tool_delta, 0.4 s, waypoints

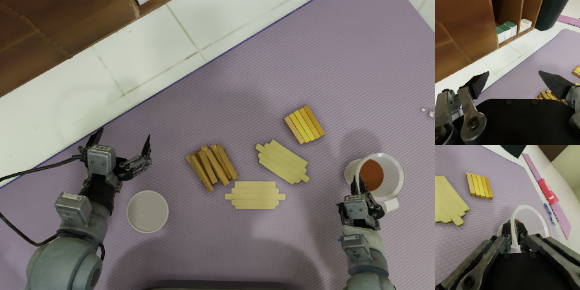R 358 768 -30, 23 61 76, 81 -56 20, 9. L -196 649 76, 12 58 80, 99 0 -15, 101. Camera 879, 0 100 7, 100 0 0

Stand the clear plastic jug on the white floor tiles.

R519519478500500500491
